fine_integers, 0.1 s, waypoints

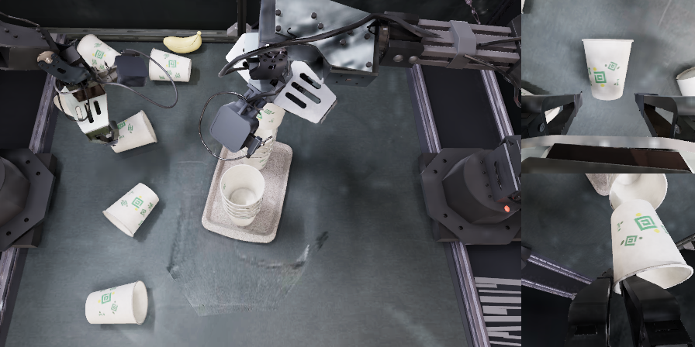R 87 -74 242, 29 -21 -93, 65 76 3, 3. L 128 262 82, 5 -11 -99, -92 -39 0, 63. Camera -244 0 711, 40 -5 -92, -2 -100 5
8715,-7393,24222,9755,26106,-1413,315,12839,26244,8216,25635,-16910,1523,6336

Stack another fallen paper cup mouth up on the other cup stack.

7856,-5817,23688,9842,24798,-1235,0,12806,26207,8144,25499,-16981,1527,6340
